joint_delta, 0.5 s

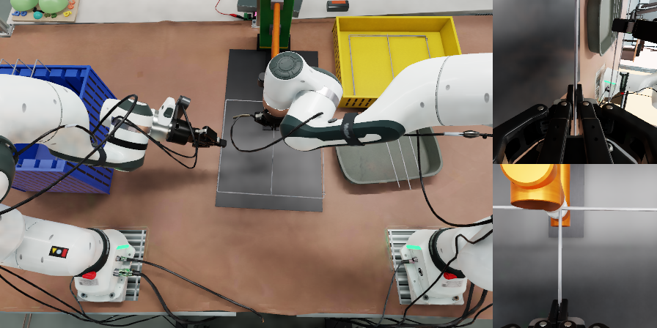R joints 32 20 23 -113 -16 134 68, 383 -29 178, 10 1 -99, -6 -100 -2, 4. L joints -10 5 -20 -149 -99 127 60, 328 138 171, -8 -87 -48, -4 -48 88, 6. Camera -48 32 1041, 33 3 -94, 0 -100 -3

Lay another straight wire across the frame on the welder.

R503500499504501495500496 L500500500500500500500494
